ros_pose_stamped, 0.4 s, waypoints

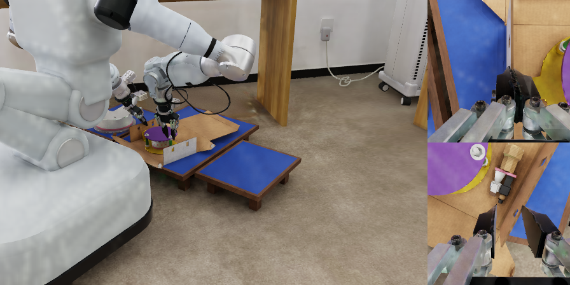R 309 -97 205, 26 7 -96, 19 -98 -2, 26. L 402 123 164, 51 -14 -85, -25 -97 1, 2. Camera -823 -1100 959, 73 51 -46, 58 -82 0
right_pose: {position: {x: 0.3086, y: -0.0967, z: 0.2055}, orientation: {x: -0.986, y: -0.094, z: -0.134, w: 0.023}}
right_gripper: {position: 0.0261}
left_pose: {position: {x: 0.4022, y: 0.1229, z: 0.1644}, orientation: {x: 0.954, y: -0.118, z: 0.272, w: 0.039}}
left_gripper: {position: 0.0025}

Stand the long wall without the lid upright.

right_pose: {position: {x: 0.2822, y: -0.0853, z: 0.2094}, orientation: {x: -0.960, y: -0.239, z: -0.139, w: 0.047}}
right_gripper: {position: 0.0263}
left_pose: {position: {x: 0.4022, y: 0.1233, z: 0.1644}, orientation: {x: 0.954, y: -0.118, z: 0.272, w: 0.039}}
left_gripper: {position: 0.0000}
